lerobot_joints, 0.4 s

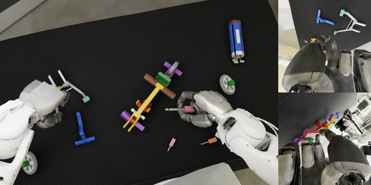R joints -5 -42 70 119 -111 7 -21, 373 -104 93, 15 67 -73, -96 27 5, 4, tips -37 -90 190, -36 -101 191, -20 -77 100, 0 -78 94, 18 -84 82. L joints 51 -69 40 107 -123 34 15, 439 243 183, 0 0 -100, 92 -40 0, 16, tips -41 83 192, -40 107 191, -22 77 101, -3 78 96, 16 84 85. Camera 239 62 940, 25 -6 -97, -24 -97 0
{"right_j1.pos": -5.3, "right_j2.pos": -42.2, "right_j3.pos": 69.6, "right_j4.pos": 119.1, "right_j5.pos": -110.5, "right_j6.pos": 6.8, "right_j7.pos": -21.4, "right_grip.pos": 4, "right_thumb_x.pos": -36.9, "right_thumb_y.pos": -90.5, "right_thumb_z.pos": 190.0, "right_index_x.pos": -36.2, "right_index_y.pos": -101.0, "right_index_z.pos": 190.7, "right_middle_x.pos": -20.2, "right_middle_y.pos": -77.0, "right_middle_z.pos": 100.2, "right_ring_x.pos": -0.5, "right_ring_y.pos": -78.4, "right_ring_z.pos": 94.4, "right_little_x.pos": 17.6, "right_little_y.pos": -84.4, "right_little_z.pos": 81.9, "left_j1.pos": 50.8, "left_j2.pos": -68.7, "left_j3.pos": 40.0, "left_j4.pos": 107.1, "left_j5.pos": -123.0, "left_j6.pos": 33.9, "left_j7.pos": 15.5, "left_grip.pos": 17, "left_thumb_x.pos": -41.2, "left_thumb_y.pos": 83.2, "left_thumb_z.pos": 191.5, "left_index_x.pos": -40.1, "left_index_y.pos": 107.3, "left_index_z.pos": 191.3, "left_middle_x.pos": -22.1, "left_middle_y.pos": 76.9, "left_middle_z.pos": 101.4, "left_ring_x.pos": -3.4, "left_ring_y.pos": 78.4, "left_ring_z.pos": 96.1, "left_little_x.pos": 16.0, "left_little_y.pos": 83.7, "left_little_z.pos": 84.9}

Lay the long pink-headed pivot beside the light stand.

{"right_j1.pos": -4.2, "right_j2.pos": -42.4, "right_j3.pos": 68.7, "right_j4.pos": 119.6, "right_j5.pos": -108.4, "right_j6.pos": 6.5, "right_j7.pos": -21.7, "right_grip.pos": 0, "right_thumb_x.pos": -37.0, "right_thumb_y.pos": -90.4, "right_thumb_z.pos": 190.0, "right_index_x.pos": -36.2, "right_index_y.pos": -101.0, "right_index_z.pos": 190.8, "right_middle_x.pos": -20.2, "right_middle_y.pos": -77.0, "right_middle_z.pos": 100.2, "right_ring_x.pos": -0.5, "right_ring_y.pos": -78.4, "right_ring_z.pos": 94.3, "right_little_x.pos": 17.7, "right_little_y.pos": -84.3, "right_little_z.pos": 82.0, "left_j1.pos": 50.8, "left_j2.pos": -68.7, "left_j3.pos": 40.0, "left_j4.pos": 107.1, "left_j5.pos": -123.0, "left_j6.pos": 33.9, "left_j7.pos": 15.5, "left_grip.pos": 19, "left_thumb_x.pos": -41.1, "left_thumb_y.pos": 83.5, "left_thumb_z.pos": 191.3, "left_index_x.pos": -40.0, "left_index_y.pos": 106.9, "left_index_z.pos": 191.1, "left_middle_x.pos": -22.1, "left_middle_y.pos": 76.9, "left_middle_z.pos": 101.4, "left_ring_x.pos": -3.5, "left_ring_y.pos": 78.4, "left_ring_z.pos": 96.0, "left_little_x.pos": 16.0, "left_little_y.pos": 83.7, "left_little_z.pos": 84.9}
